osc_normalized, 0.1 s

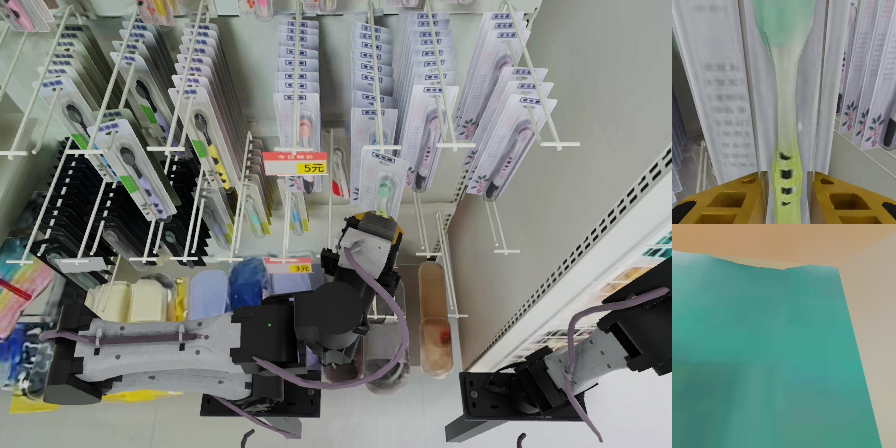R 270 -508 789, 83 -1 -56, -3 -100 -2, 94. L 168 36 813, 94 -35 0, -35 -94 -2, 18. Camera -151 80 1371, 49 2 -87, 1 -100 -2

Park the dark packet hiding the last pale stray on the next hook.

[0.000, 0.000, 0.000, 0.000, 0.000, 0.000, -1.00, 0.018, 0.004, 0.001, 0.012, 0.001, 0.010, 1.00]
